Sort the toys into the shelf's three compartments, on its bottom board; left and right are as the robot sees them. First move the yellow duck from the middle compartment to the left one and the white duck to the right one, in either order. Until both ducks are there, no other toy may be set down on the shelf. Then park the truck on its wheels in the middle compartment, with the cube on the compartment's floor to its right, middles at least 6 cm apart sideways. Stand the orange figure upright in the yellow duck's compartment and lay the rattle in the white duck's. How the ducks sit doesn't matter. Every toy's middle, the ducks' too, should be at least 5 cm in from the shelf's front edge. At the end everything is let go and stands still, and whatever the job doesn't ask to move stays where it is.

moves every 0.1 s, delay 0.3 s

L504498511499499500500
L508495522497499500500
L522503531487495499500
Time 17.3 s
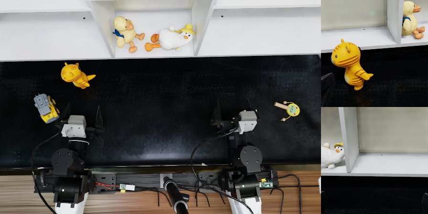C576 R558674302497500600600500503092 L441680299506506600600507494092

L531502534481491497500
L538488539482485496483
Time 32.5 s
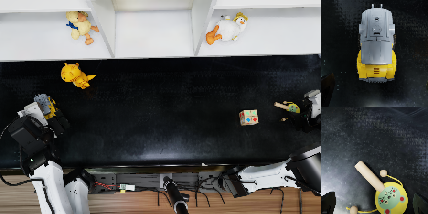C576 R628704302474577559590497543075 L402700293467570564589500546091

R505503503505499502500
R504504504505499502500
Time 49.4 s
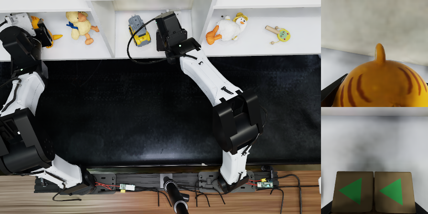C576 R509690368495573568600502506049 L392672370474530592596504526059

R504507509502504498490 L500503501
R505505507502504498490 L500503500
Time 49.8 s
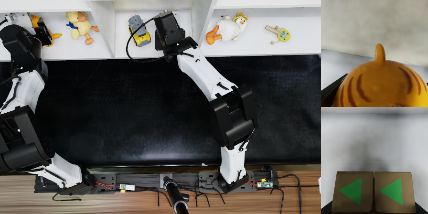C576 R508693370495573568600501506049 L392673371474530592597504526059

R504505506501504498490
R504506505501503498490
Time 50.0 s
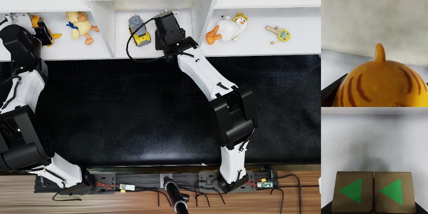C576 R508693370495573568600502506049 L392673371474530592597504526059

R503503503501502498490
R502500502
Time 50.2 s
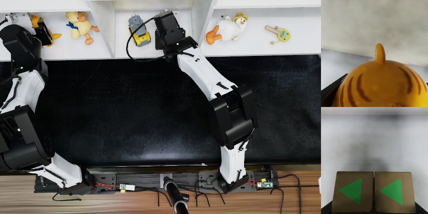C576 R509693371496573568600501505049 L392673371474530592597504526059

hold
hold
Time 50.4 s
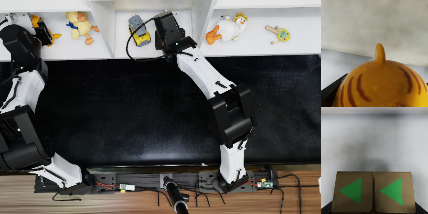C576 R509694371497573569600500504049 L392673371474530592597504526059

hold
hold
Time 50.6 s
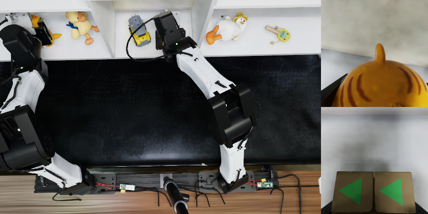C576 R510694372499572569600499503049 L392673371474530592597504526059

R499500499500500500530 L500501499499500500534
R500500499500500500530 L500501499499500500534
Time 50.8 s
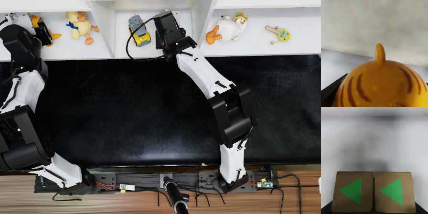C576 R510694372499572569600499503049 L392673371474530592597504526059

R500491490500500500521 L500499499500500500521
R500483481 L500495499
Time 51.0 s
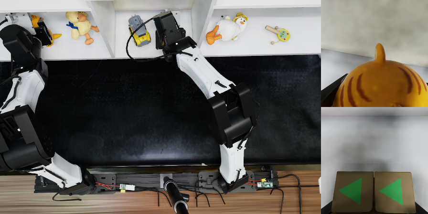C576 R510694372499572569600499503053 L392673371474531592597504526065

R501477467 L503490486
R502470455 L506485474
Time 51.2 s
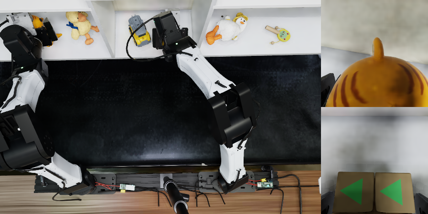C576 R510694372499572569600499502077 L392675371474532591597504526091

R499469438 L510479458
R499475426 L511469449
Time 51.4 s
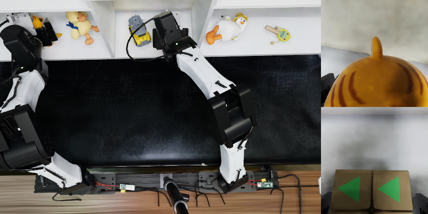C576 R511694369501573568600498501078 L392675371474532591597504526091

R501480431 L509464437503500501500
R502481443 L507467428
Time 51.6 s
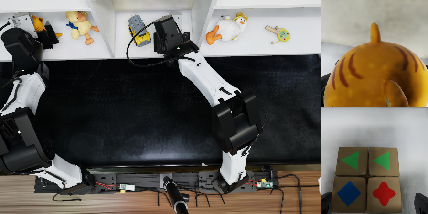C576 R511690363500573569600498502078 L393675367475534591597504526091

R504487464 L509475439
R505494479 L512481456503502501500
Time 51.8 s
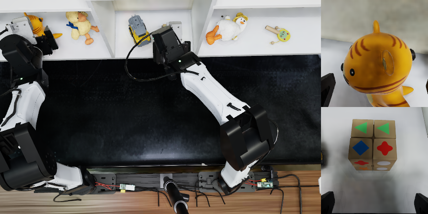C576 R510687352499572569600498503078 L395670359474533591596504526091

R505499487 L511493477501503500500
R504502487 L507502487
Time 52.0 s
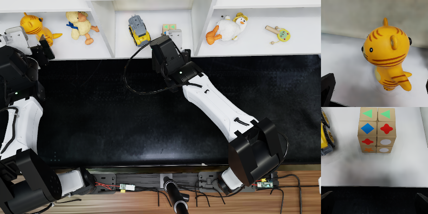C576 R510683345499572570600499503078 L396665347473532591596505527091

R504501488 L504504492
R503501488 L503503493
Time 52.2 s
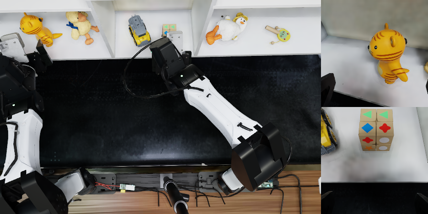C576 R510682344499571570600500502078 L397661341473530591596505527091

R502499491 L503502493
R500497495 L503501493
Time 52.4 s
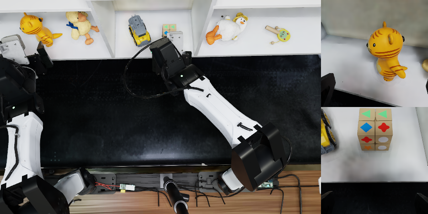C576 R511682343500571570600499501078 L398661340473530592596505526091

R500498497 L502500495
L502499497
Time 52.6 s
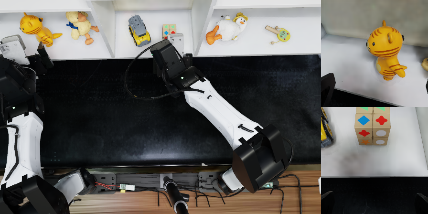C576 R511683342500572569600499501078 L398661340474531591596505526091

hold
hold
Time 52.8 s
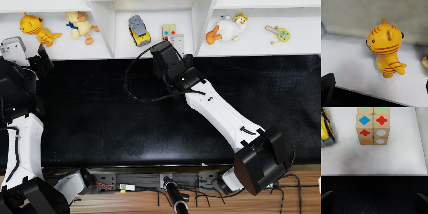C576 R511682341499572570600499502078 L398661339474531592597505526091

hold
hold
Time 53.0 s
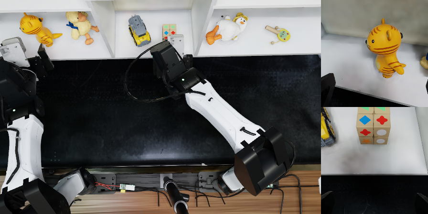C576 R511682341499572570600499502078 L399661339474531592597505525091

hold
hold
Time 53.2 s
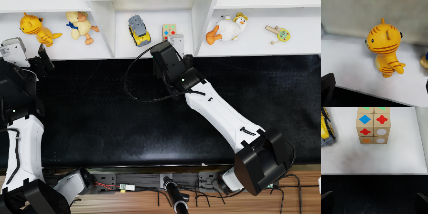C576 R511682340499572570600499502078 L399661339475531592597505525091

hold
hold
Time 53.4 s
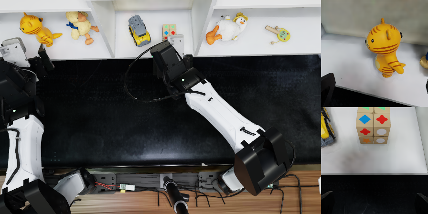C576 R511682340499572570600499502078 L399661339475531592597505525091

hold
hold
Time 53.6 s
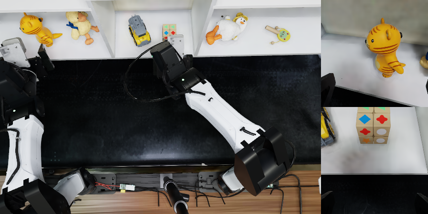C576 R511682340499572570600499502078 L399661339475531592597505525091

hold
hold
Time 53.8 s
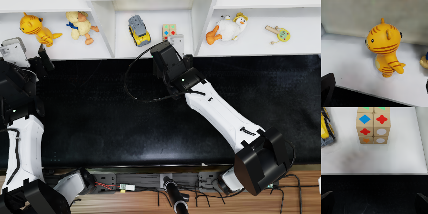C576 R511682340499572570600499502078 L399661339475531592597505525091

hold
hold
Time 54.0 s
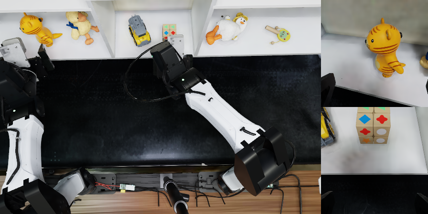C576 R511682340499572570600499502078 L399661339475531592597505525091

done
